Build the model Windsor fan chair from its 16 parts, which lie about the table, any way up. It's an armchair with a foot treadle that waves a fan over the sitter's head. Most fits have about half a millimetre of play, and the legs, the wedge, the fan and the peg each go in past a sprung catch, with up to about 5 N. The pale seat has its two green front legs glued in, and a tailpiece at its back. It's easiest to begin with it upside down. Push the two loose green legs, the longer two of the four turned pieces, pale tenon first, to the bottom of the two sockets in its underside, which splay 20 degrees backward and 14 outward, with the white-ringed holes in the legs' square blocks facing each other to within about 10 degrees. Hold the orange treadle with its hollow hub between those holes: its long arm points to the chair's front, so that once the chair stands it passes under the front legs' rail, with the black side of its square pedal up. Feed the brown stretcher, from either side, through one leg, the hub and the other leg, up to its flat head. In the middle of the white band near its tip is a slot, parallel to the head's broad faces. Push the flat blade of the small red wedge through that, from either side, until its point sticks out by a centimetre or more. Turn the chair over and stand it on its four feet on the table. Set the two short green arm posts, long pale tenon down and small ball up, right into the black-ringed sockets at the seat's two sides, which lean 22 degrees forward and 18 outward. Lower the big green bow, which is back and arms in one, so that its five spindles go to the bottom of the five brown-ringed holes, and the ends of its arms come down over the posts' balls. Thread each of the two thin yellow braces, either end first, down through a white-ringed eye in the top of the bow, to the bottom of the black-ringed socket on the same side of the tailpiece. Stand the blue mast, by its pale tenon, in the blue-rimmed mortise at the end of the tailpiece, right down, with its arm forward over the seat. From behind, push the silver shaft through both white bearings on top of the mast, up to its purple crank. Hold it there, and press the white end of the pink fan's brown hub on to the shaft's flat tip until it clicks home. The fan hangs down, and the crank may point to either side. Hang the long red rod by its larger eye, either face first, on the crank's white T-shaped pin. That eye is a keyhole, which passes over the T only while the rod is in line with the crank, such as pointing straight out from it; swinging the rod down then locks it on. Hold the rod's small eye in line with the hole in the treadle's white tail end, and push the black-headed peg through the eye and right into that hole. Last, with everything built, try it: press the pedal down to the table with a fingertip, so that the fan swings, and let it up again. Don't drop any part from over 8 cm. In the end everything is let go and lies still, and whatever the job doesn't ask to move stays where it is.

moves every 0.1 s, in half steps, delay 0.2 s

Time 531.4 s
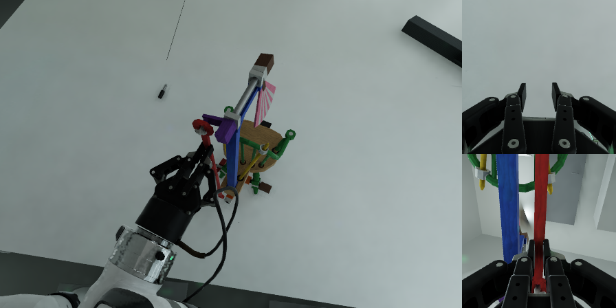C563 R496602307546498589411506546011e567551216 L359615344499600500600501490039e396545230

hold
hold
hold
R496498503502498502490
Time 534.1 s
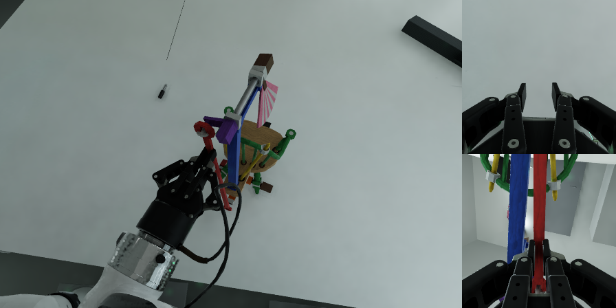C563 R497602305545505589411513544011e570549214 L359615344499600500600501490039e396545230

hold
hold
hold
hold
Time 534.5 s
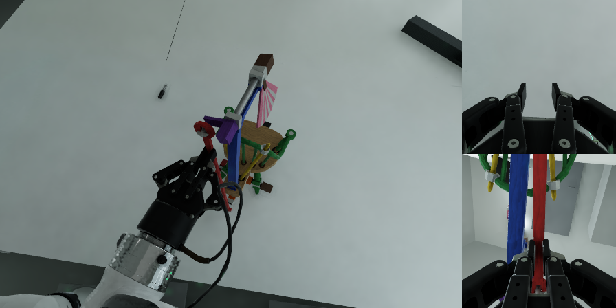C563 R497602305544506590411512543011e571549214 L359615344499600500600501490039e396545230

L509508509500502500500
L521516517
L540530534500506500500
L556542550500508500500
L560550561500508502500
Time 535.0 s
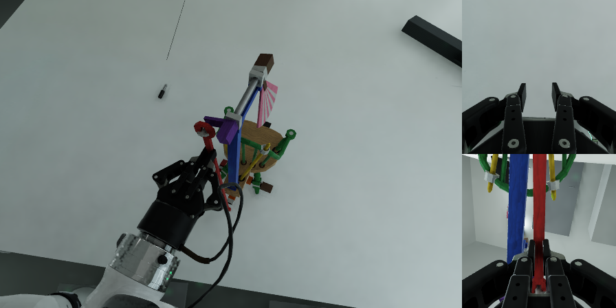C563 R497602305544506590411512543011e571549214 L360616344500600499599500490039e396545230

L564556569500508502500
L564560573500506502500
L564560573500504502500
L548546559
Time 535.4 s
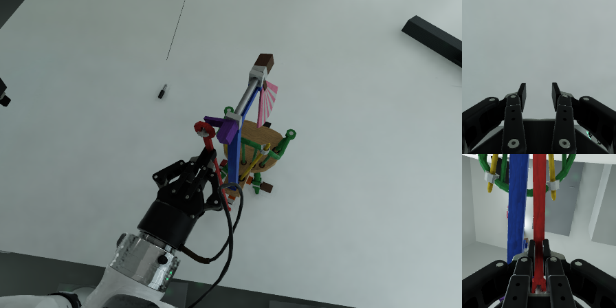C563 R497602305544506590411511543011e571549214 L370622350500600500599500483039e396545233

L548544559498502502500
L552544561498502500500
L560548570500502500500
L548538563
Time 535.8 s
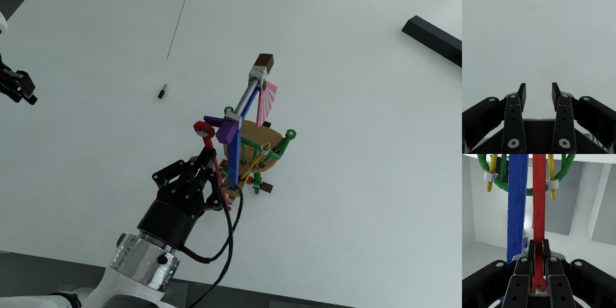C563 R497602305544505590410511543011e571549214 L378629356500600500598500479039e397545239

L551540567500502502500
L554542570498502502500
L563546577500504502500
L551538569
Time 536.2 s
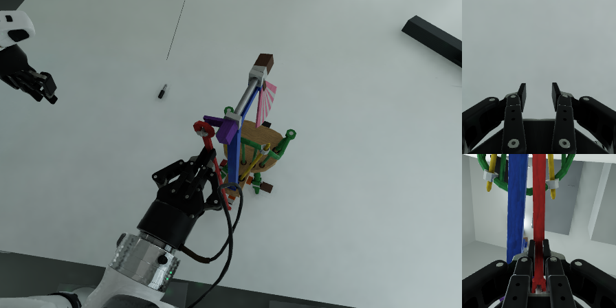C563 R497602305544505590410511543011e571549214 L385634361500600500597500476039e397546244

L554542572
L556544574498500502500
L563548579498500502500
L553540568
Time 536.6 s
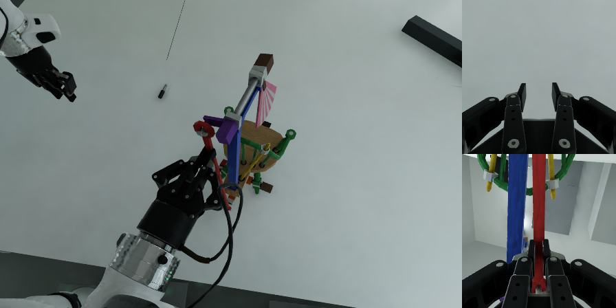C563 R497602305544505590410511543011e571549214 L393640368500600500596500472039e398547251

L556544572
L558546574500498500500
L565550581
L553542568
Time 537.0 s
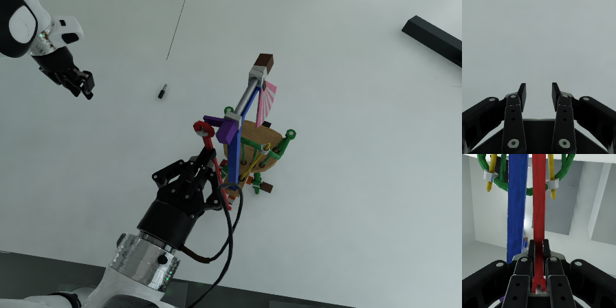C563 R497602305544505590410511543011e571549214 L401645374500600500596500471039e400549259

L558546570
L562550573
L569554578
L557546568
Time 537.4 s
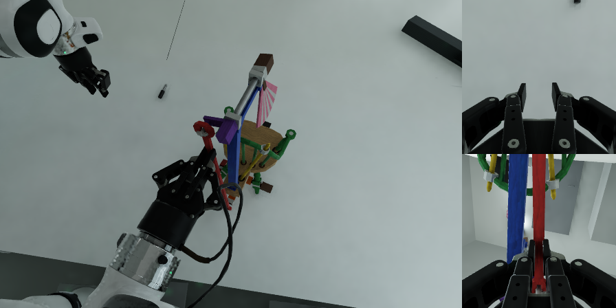C563 R497602305544505590410511543011e571549214 L408651381500600500595500470039e402552266

L560550572
L562552573
L569554578
L557546568
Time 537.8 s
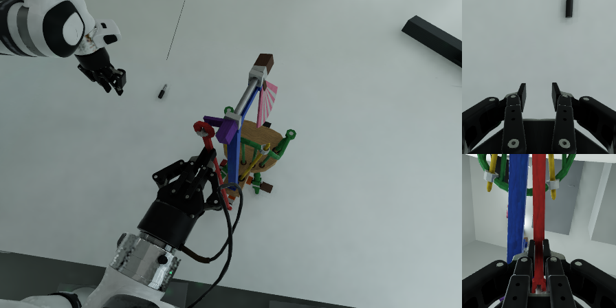C563 R497602305544505590411511543011e571549214 L416656387501600500595499470039e404555274

L562552571
L564554573
L571558578
L559550568
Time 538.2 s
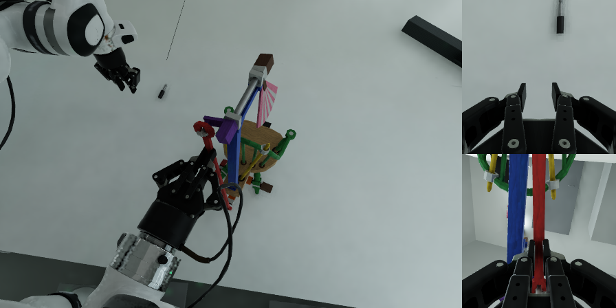C563 R497602305544505590411511543011e571549214 L424662393501600500595499470039e407560281

L559556566
L554556562
L552554559
L549550555
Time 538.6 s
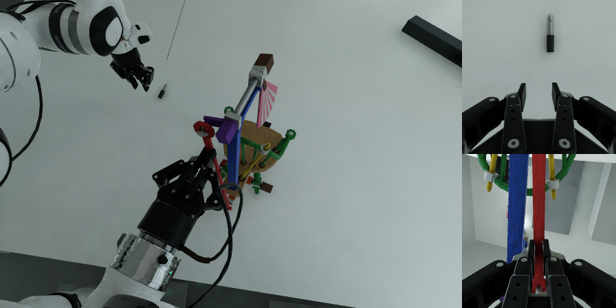C563 R497602305544505590411511543011e571549214 L431667400501600500595499470039e410566288

L540548546
L530546538
L523544531
L520540525
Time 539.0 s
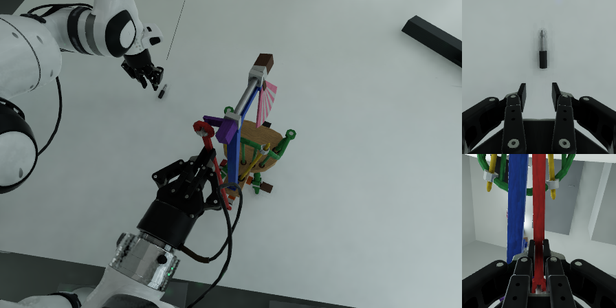C563 R497602305544505590410511543011e571549214 L437673405501600500595499470039e412572293

L520536523
L520532523
L518532522
L515534520
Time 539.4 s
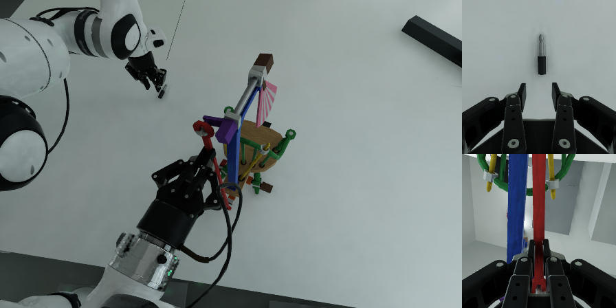C563 R497602305544505590410511543011e571549214 L437676406501600500595499470039e413574295

L515534520
L515530518
L515526518
L513522518
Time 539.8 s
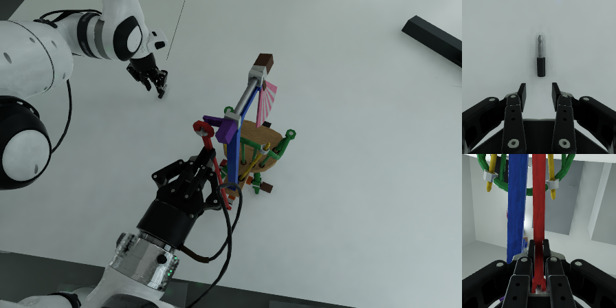C563 R497602305544505590410511543011e571549214 L438678407501600499595499470039e413575296

L513520518
L513520518
L513520516
L508516513
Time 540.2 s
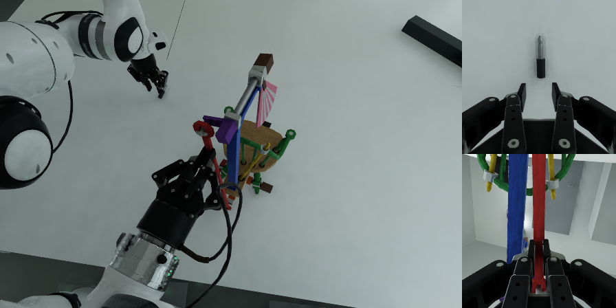C563 R497602305544505590411511543011e571549214 L438679407501600499596499471039e413576297

L502510510
L495500507
L490494502
L491492497
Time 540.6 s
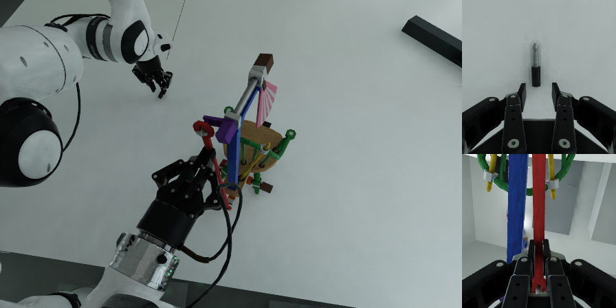C563 R497602305544505590411511543011e571549214 L441682409501600499596499472039e414579299

L493494495
L497496492
L499496492
L499496492
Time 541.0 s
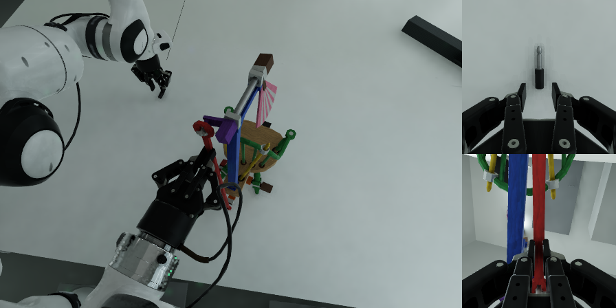C563 R497602305544505590411511543011e571549214 L440682410500600500596500472039e414579299

L497496492
L495496493
L495496493
L495498493
L497500492
L497502494
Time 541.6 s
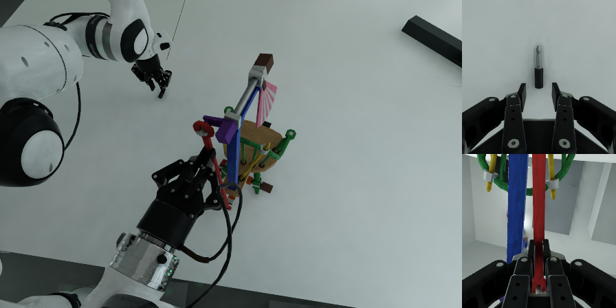C563 R497602305544505590411511543011e571549214 L440681410500600500596500472039e415579299

L497502494
L499502496
hold
hold
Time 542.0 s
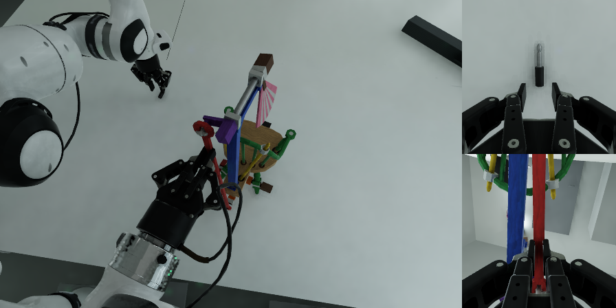C563 R497602305544505590411511543011e571549214 L440681409500600500596500472039e414579299

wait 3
L502506502
L502510502
L502522502
L501530504
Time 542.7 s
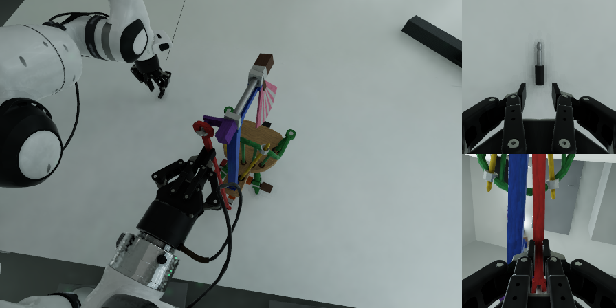C563 R497602305544505590411511543011e571549214 L440681409500600499596500472039e414579298

L501528506
L501530508
L504530512
L504530514
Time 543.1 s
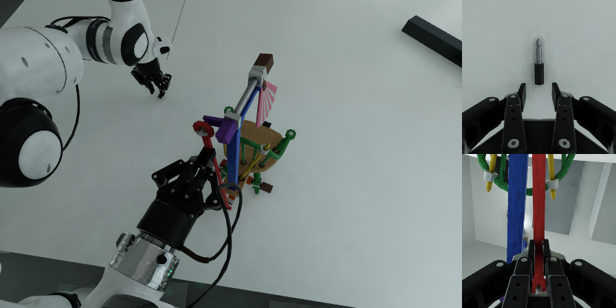C563 R497602305544505590411511543011e571549214 L439683407500600499596500472039e415579298

L504528514
L504528515
L503528516
L503526516
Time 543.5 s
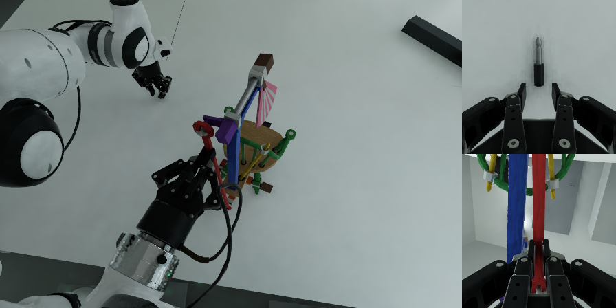C563 R497602305544505590411511543011e571549214 L439686407500600499596500472039e415579299

L503524516
L502520514
L502516514
L502514514
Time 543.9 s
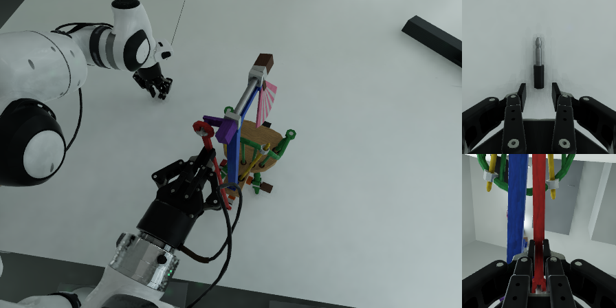C563 R497602305544505590411511543011e571549214 L439687407499600499596500472039e415580299

L502512514
L502512514
L502512514
L502510512
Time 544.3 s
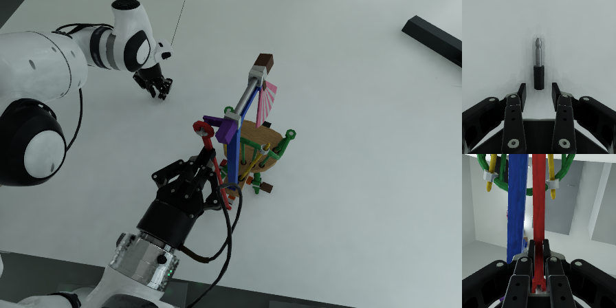C563 R497602305544505590411511543011e571549214 L439688407500600499596500472039e415580299

L502506510
L502500510
L503496508
L503496506
